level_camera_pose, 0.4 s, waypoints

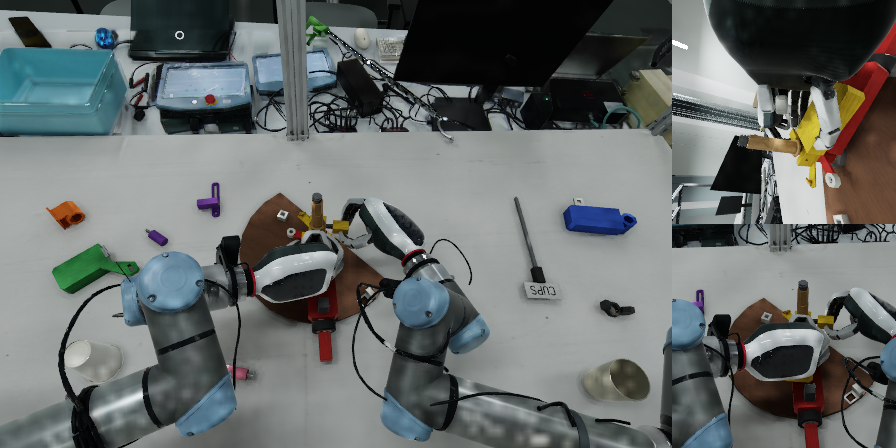R 55 742 426, -91 40 10, 10 -4 99, 23, tips -29 116 187, -30 154 189, -52 159 185, -19 106 114, -62 116 85. L -10 723 361, 4 87 50, -100 1 6, 63, tips -66 -92 182, -64 -173 186, -84 -159 173, -37 -102 119, -79 -117 77. Camera 844, 4 86 50, 100 -5 0
R514685356409540510510496599023t500500500i500500500m500500500r500500500l500500500 L497681340504587550400501506063t500500500i500500500m500500500r500500500l500500500

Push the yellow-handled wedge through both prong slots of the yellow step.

R512685356409540510510496599000 L497681340504587550400501506017
